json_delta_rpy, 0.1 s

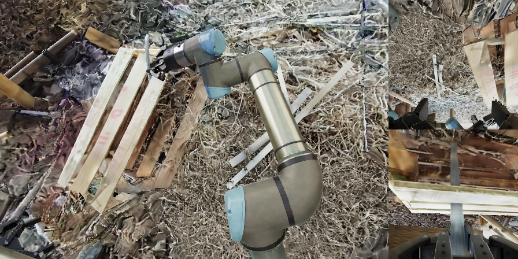R 708 414 381, 11 87 -48, -99 8 -7, 21. L 127 573 470, 58 -52 -62, 66 75 0, 88. Camera 156 -5 1124, 37 27 -89, 11 -96 -25

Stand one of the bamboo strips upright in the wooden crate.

{"right": {"position": {"x": 0.1, "y": 0.9, "z": -2.3}, "grip": 0.00}}
